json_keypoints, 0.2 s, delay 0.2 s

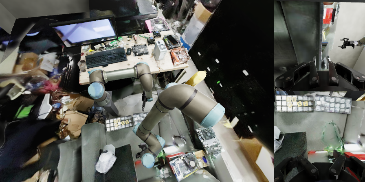R -477 -69 -59, 0 -1 -100, 16 -99 1, 88. L -45 -104 -318, -98 20 0, 0 0 100, 36. Camera -338 11 971, 39 -3 -92, -3 -100 2
{"right": {"points": [-477.1, -68.2, 61.4, -485.9, -15.9, -58.9, -468.2, -122.0, -58.3]}, "left": {"points": [72.4, -128.6, -318.0, -45.1, -104.6, -289.8, -45.1, -104.4, -346.2]}}

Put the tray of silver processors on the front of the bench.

{"right": {"points": [-477.2, -68.2, 61.6, -486.0, -15.9, -58.7, -468.2, -122.1, -58.0]}, "left": {"points": [52.3, -129.6, -317.1, -65.3, -105.6, -289.1, -65.3, -105.5, -345.0]}}
